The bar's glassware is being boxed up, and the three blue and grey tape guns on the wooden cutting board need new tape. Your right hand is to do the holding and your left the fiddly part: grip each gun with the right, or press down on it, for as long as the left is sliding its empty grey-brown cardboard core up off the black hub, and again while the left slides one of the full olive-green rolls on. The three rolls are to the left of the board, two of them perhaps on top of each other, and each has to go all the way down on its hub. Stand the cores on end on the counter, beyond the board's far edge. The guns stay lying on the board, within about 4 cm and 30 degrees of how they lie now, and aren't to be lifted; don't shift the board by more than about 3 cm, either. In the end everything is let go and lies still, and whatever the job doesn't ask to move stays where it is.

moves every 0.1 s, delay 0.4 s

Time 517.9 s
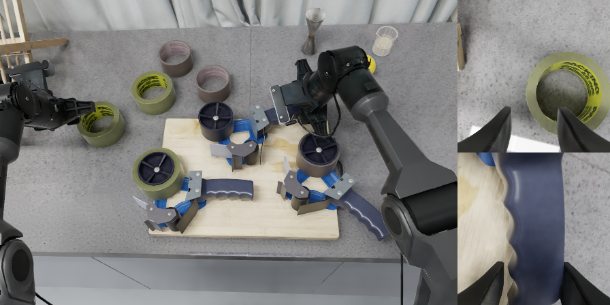C562 R526667364482594528480468593041 L404654358491588547599501517035

hold
hold
hold
L497510507
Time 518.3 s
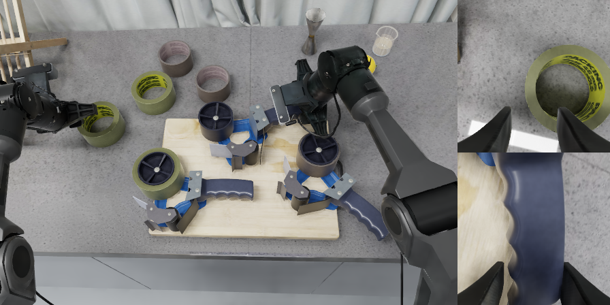C562 R526667364482594528480468593041 L404656357492589545599500517035

L494522513
L493529518
L493531519
L496523515
L497516511
L498506507
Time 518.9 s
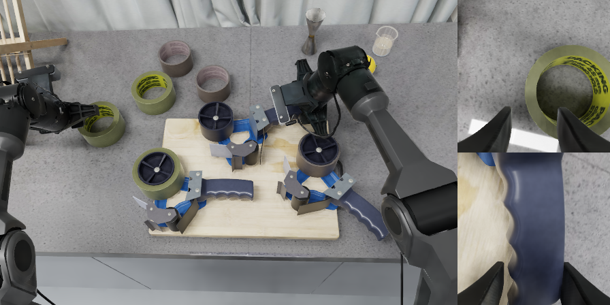C562 R526667364482594528480468593041 L404659359492590544599500517035

L499501504
L499498502
L499497502
L499498502502500500466
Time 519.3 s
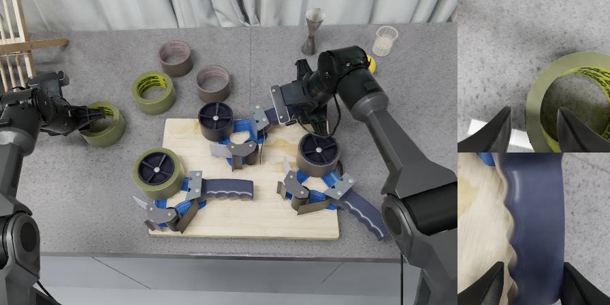C562 R526667364482594528480468593041 L402669363492590543599501517035

L499498502502500500466
L500498501502500499481
L500499500501500500487
L500499500501499500487
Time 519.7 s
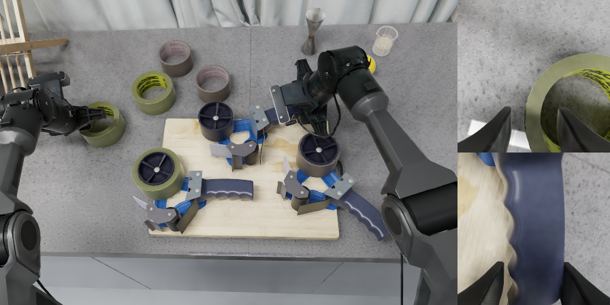C562 R526667364482594528480468593041 L402670364492590543599501516027

L500499500501499500487
L500494500
L500490500
L500476500
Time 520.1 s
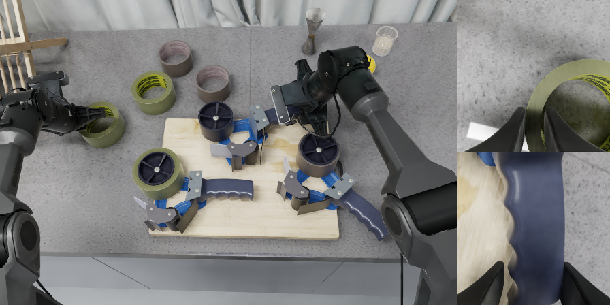C562 R526667364482594528480468593041 L402669364492589544599500516014

L500463500
L500452501
L499448500
L499462499
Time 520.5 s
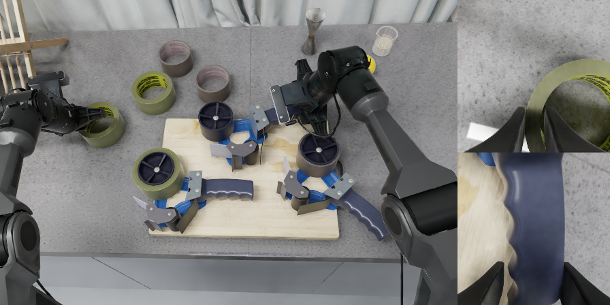C562 R526667364482594528480468593041 L402669364492589544599500516014

L499476498
L499486498
L499489499
L499488500
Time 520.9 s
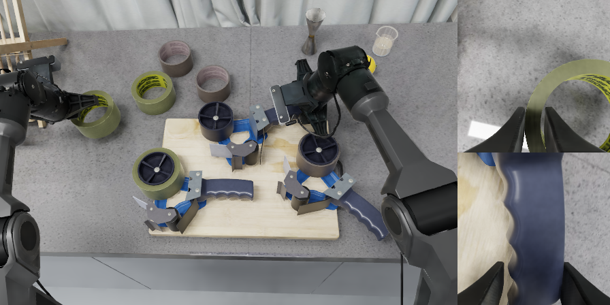C562 R526667364482594528480468593041 L402658365493590544599500516014

L499490500
L499492500
L499496500
hold
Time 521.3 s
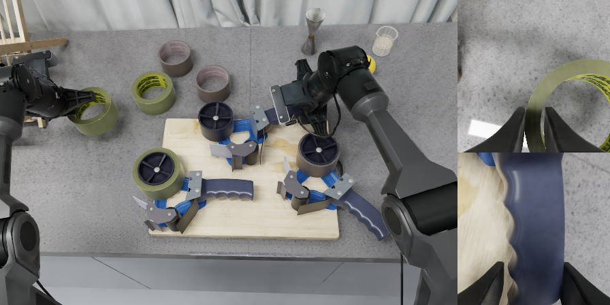C562 R526667364482594528480468593041 L402656365493590543599500516014

hold
hold
hold
L518487500501505500490
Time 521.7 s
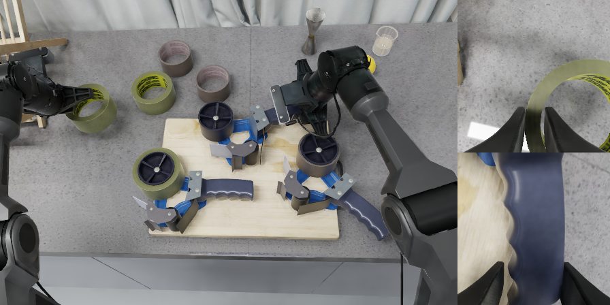C562 R526667364482594528480468593041 L402653365493589545599500517014

L537474500503509500490
L547472500504512500490
L551476501504512499490
L547483501503511499490
L546491501502511499490
L548496501502511499490
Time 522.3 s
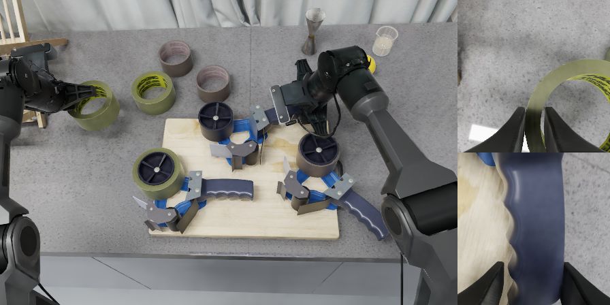C562 R526667364482594528480468593041 L407649364494588546599500512014

L548499501502511499490
L549501502502511499490
L548502502502511500490
L547502503503511500490
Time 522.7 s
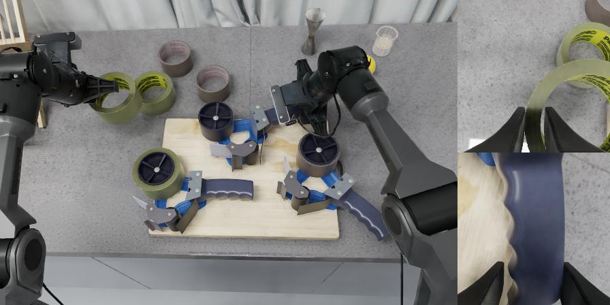C562 R526667364482594528480468593041 L422643364500587550600500500014

L548502503503511499490
L547503504503511499490
L548504504503511500490
L548505505503511500490
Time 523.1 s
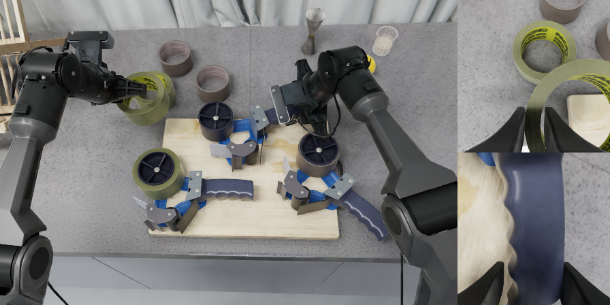C562 R526667364482594528480468593041 L435642363506586551599499489014

L546505506503510500490
L540505507503509499490
L534504507502508499490
L523504506502505499490
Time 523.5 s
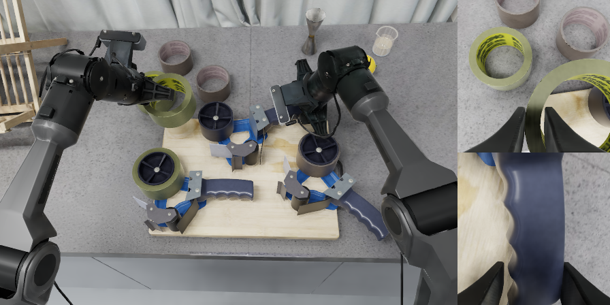C562 R526667364482594528480468593041 L452641362514585552597499476014

L519507505502505500490
L518509505502505500490
L518511505502505500490
L516513504502505500490
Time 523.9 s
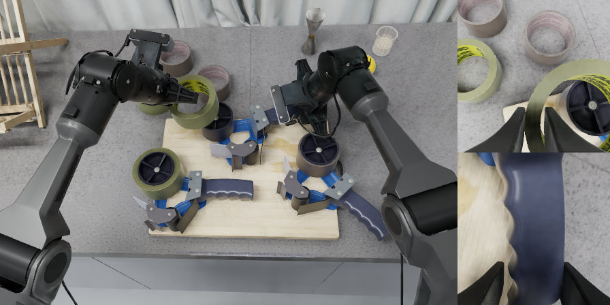C562 R526667364482594528480468593041 L462642362518584551595499468014

L514513504501505500490
L514512504501505500490
L514510504502505500490
L516511503502505500490
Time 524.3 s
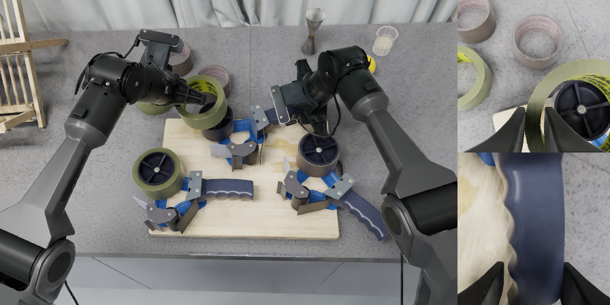C562 R526667364482594528480468593041 L467643362520583552593499464014

L513509503501504499490
L511507503501503499490
L508506503
L508506503
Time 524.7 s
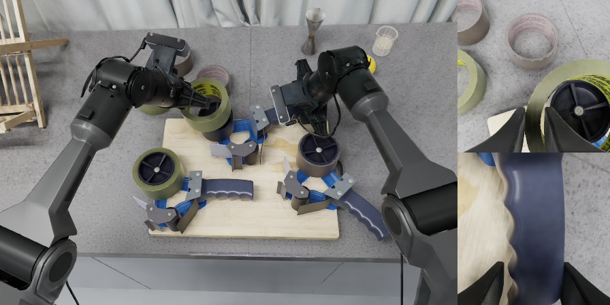C562 R526667364482594528480468593041 L468645363521583552592500462014

L508505502
L508505502
L507504502
L505503501
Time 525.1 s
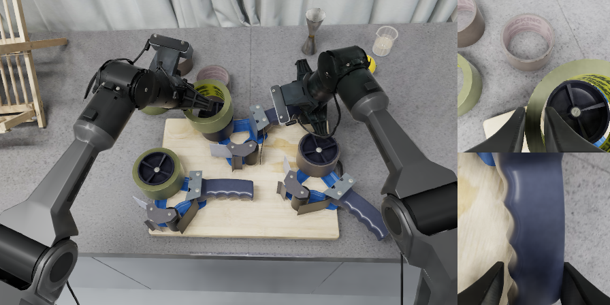C562 R526667364482594528480468593041 L469646363522583552592501460014

L502502501
hold
hold
hold
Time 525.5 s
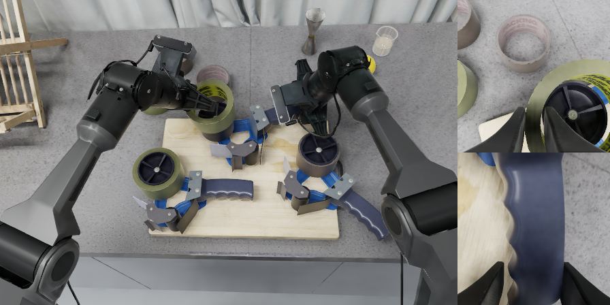C562 R526667364482594528480468593041 L471647363523582552591500459014

L500500497
L500501495
L500503496
L500501497
L499500498
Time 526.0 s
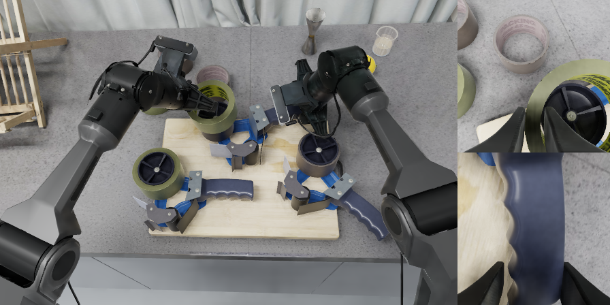C562 R526667364482594528480468593041 L471647363524582552591500459014

L499500498
L499501498
L500503499
L500505499
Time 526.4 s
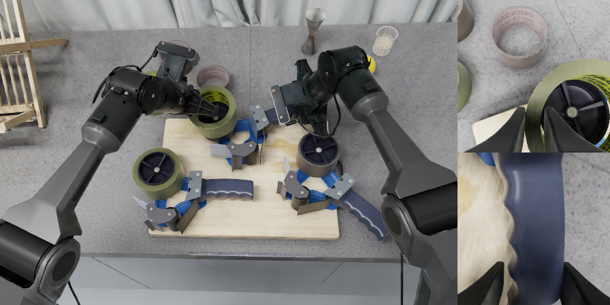C562 R526667364482594528480468593041 L472650362523583551591500458014

L500504499
L500506500498500501490
L501507501497500501490
L501507501497500501490
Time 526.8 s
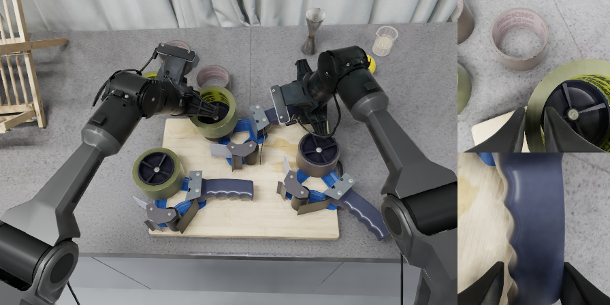C562 R526667364482594528480468593041 L472651363524582552591500459014

L500506501496500502490
L500506500495500503490
L501507500495500502490
L501509500494500502490
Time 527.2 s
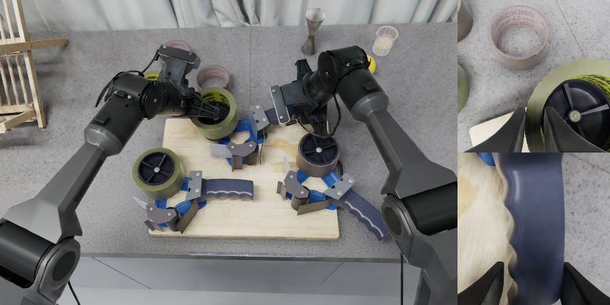C562 R526667364482594528480468593041 L472653363523582552591500459014

L500510500494500503490
L500510500494500503490
L500510499495499502490
L500511499496499502490
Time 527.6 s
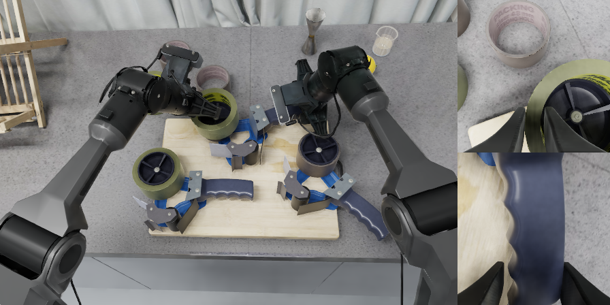C562 R526667364482594528480469593041 L472654364522584549591500458014

L500509498496499501490
L500507498497499501490
L499505498
L500500500500500500490
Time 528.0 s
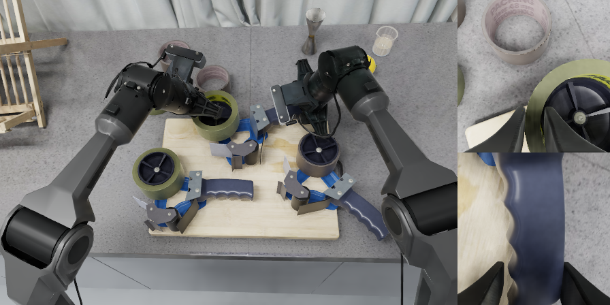C562 R526667364482594528480469593041 L473657365520587545591500458014

L500500500
hold
hold
L500500498499500500490
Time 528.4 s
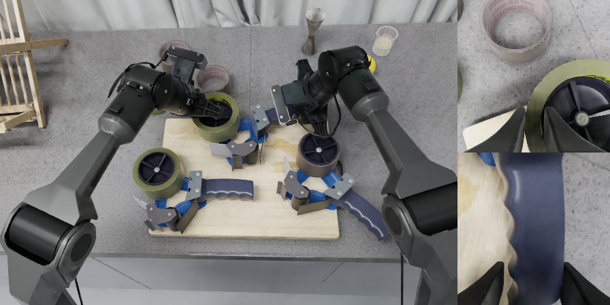C562 R527667364482594528480469593041 L473658365520588544591500458014

L499501496498499500490
L499501497498499500515
L499500497498499500515
L499500497498499500512
L499501497
L498501497
L498501497
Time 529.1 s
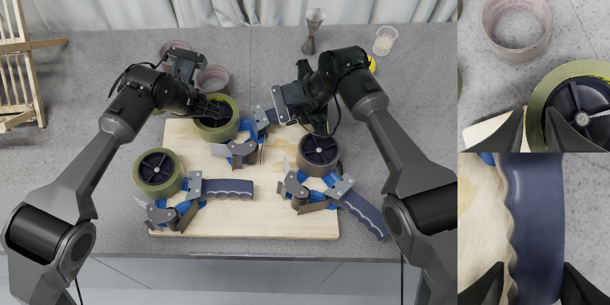C562 R526667364482594528480469593041 L473659365520588544591500458021

L499501497
L499501497
L499501498
hold
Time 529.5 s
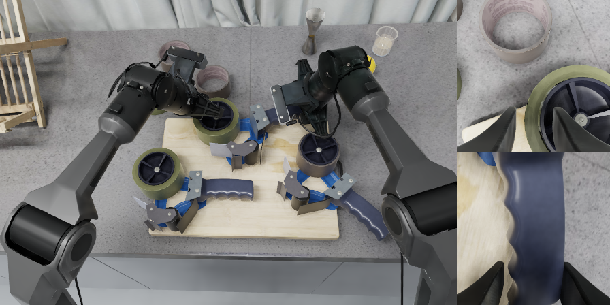C562 R526667364482594528480469593041 L473658365520587544591500459028

hold
hold
R500500500500500500514
R500500500500500500511
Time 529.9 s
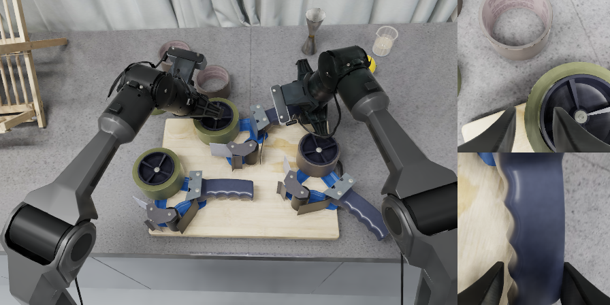C562 R526667364482594528480468593041 L473658364520588543591500459028

R500499500500501500507
R500498500
R500497500500503501500
R499497500
R501482497503504503500
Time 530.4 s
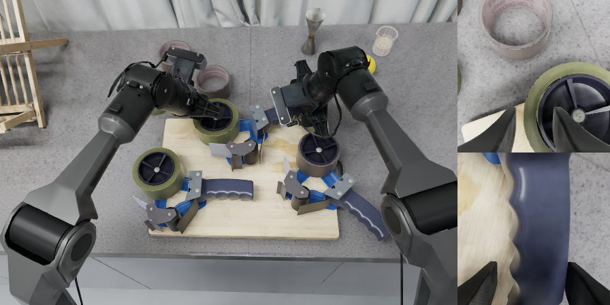C562 R526668364482595528477469592051 L473658364520588543591500459028

R503468494506505505500
R504457493508505507500
R507450487510507509500 L509480496501504499500
R510449481509510511500 L518461491503508498500
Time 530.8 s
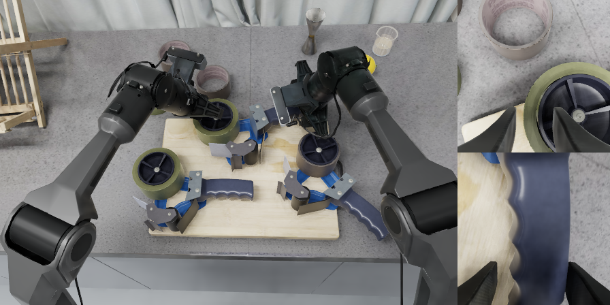C562 R527668364483595528478469593051 L473658364520588543591500459028

R514465477505513512500 L530463486504512497519
R515481475502514511500 L537475482505514496519
R515493475500514511500 L541487480505515496509
R515499476499514510500 L542493480505515495518
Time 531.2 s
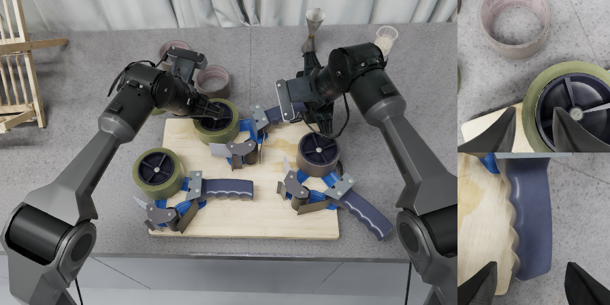C562 R528655360479591536486461591051 L474656363520588542591499458028

R514499477498514510500 L543494482506514495517
R514500477498514510500 L543494482507514494508
R509500486499510508500 L530494489506510495500
R509501486499510508500 L531494489506510495518
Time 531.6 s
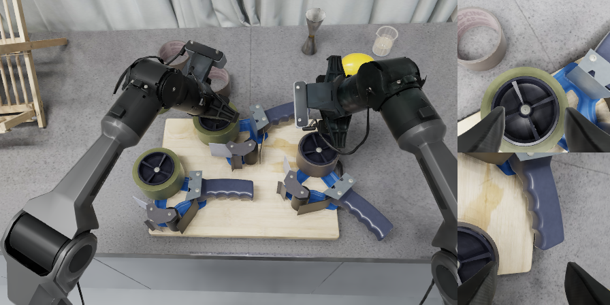C562 R532648350476588541502458591051 L485649357529586541583498445051

R510502483499511509500 L534493487506511495518
R513503479498513510500 L541493484506513494508
R509503487498510508500 L532493489505509495500
R508503487498510508500 L532493489505509494517
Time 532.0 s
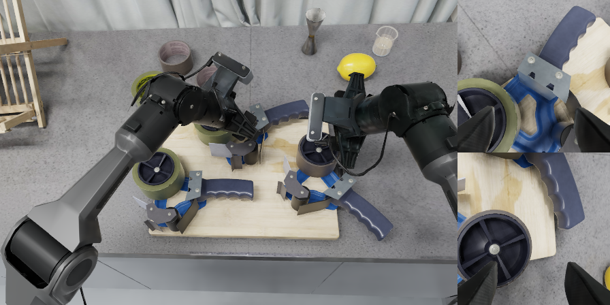C562 R537648341475587542517461590051 L496649350538583540575498434067

R510504484498511509500 L535495487505510494517
R512505480497513510500 L542496484506513494508
R508504488497510508500 L533496489505510495500
R508505488497510508500 L533503490504510495500
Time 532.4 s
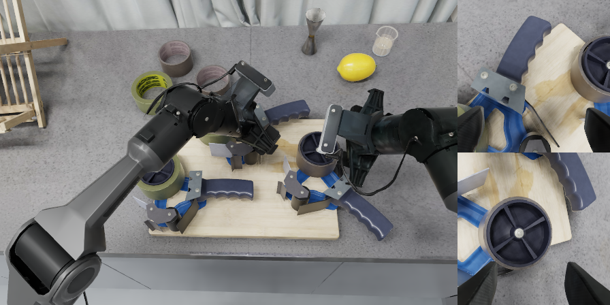C562 R540647333474586544529463588051 L506649344546581538566498425084

R510506484496512509500 L535507489504511494500
R512508479495513510500 L541511486505513493500
R508507486495510508500 L532508490504509494500
R509508482494511509500 L519503497503504495500
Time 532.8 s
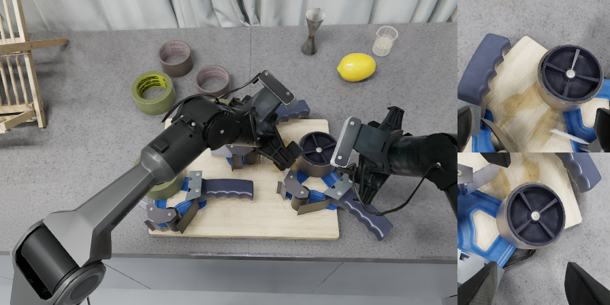C562 R544646325473584546540466585051 L516648339552578535557499418096

R512509476494513511500 L509498503502501496500
R511509478494512511500 L506495505502500497500
R510511478493512511500 L505495504501500497500
R509513481493512511500 L505495504501499497500
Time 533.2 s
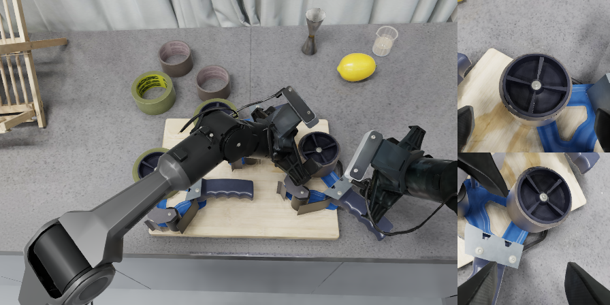C562 R548646318473583549552469580051 L525652333559575530546499411096

R508514482493512511500 L505495504501499497500
R504512490494508509500 L503495504
R502512494495507509500 L502497502
R502513496495506509500 L501498501
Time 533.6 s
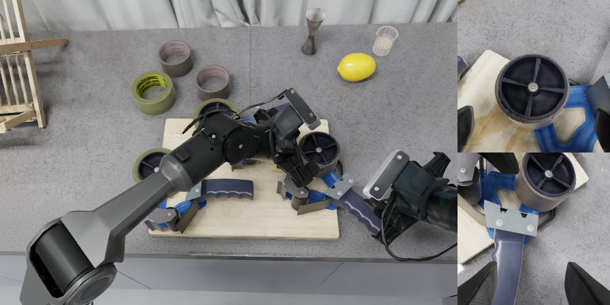C562 R553646307473581552565476572051 L526653333560574530545499411096

R502514496495506509500
R501513498495504508500
R499511499495503508500
R499510500495503508500
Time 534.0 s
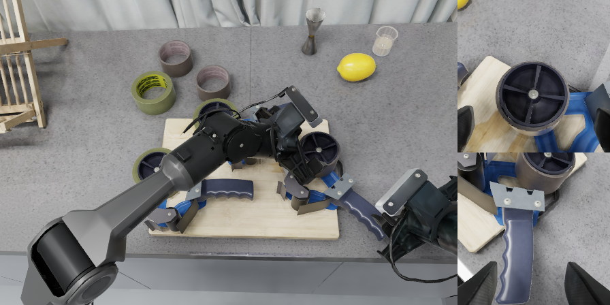C562 R556648301474580555574481564051 L528652334562572531545499411096

R499511500495503508500
R499511500495503508500
R498509502496502508500
R497507505496501507500
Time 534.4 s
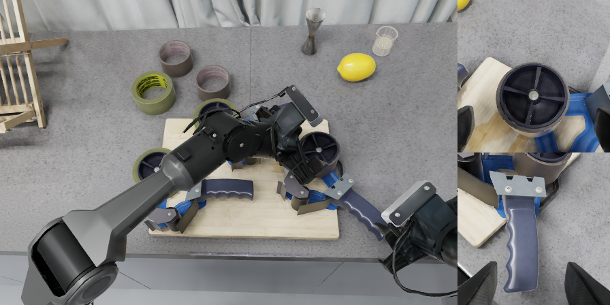C562 R557650298475578557578482560051 L528651334562572531545499411096

R497506506495500507500
R497505507495499507500
R497505507495499507500
R497505507495499507500
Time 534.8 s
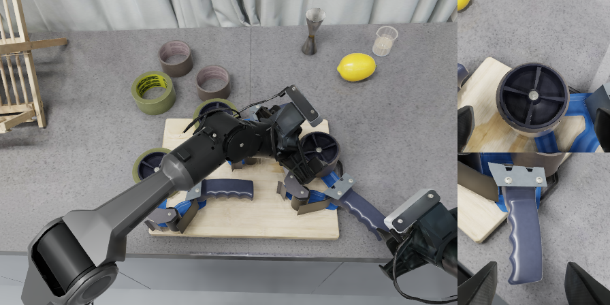C562 R558651296476578558581483556051 L528651334562572531545499411096

R498505506496500506500
R499504504497500504500
R499502502498500503500
hold
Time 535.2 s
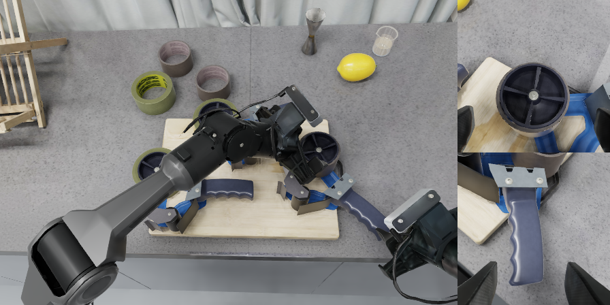C562 R557652296475578557581485556051 L528651334562572531545499411096

hold
hold
hold
R497506503492499498500 L503512502
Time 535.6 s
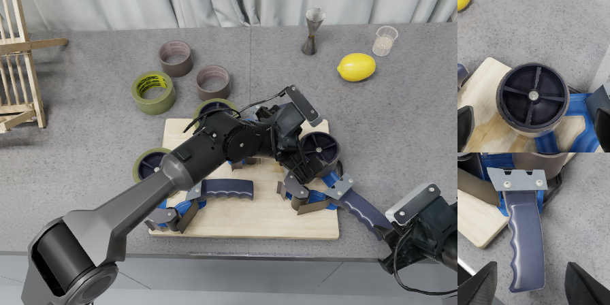C562 R557653298472578555582490556051 L528651334562572531545499411096

R494512506485499497500 L506523504
R494517510483500495500 L511528507
R497517512486502494500 L515528507
R500511510492502495500 L512518504
R501510510497502496500 L512511502
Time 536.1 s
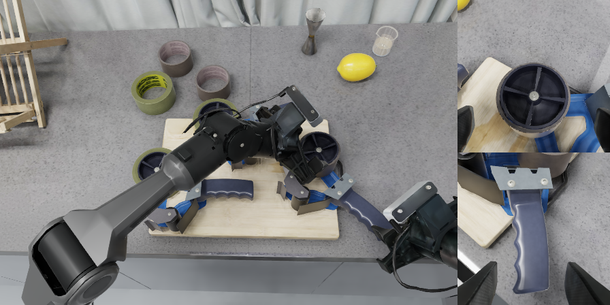C562 R556654298470581550581494559051 L528652334562572531546499411096

R501509510500501496500 L511504502
R501510509501501496500 L511502502502502498500
R502510507500501496500 L510501501
R502509505500501496500 L508500500
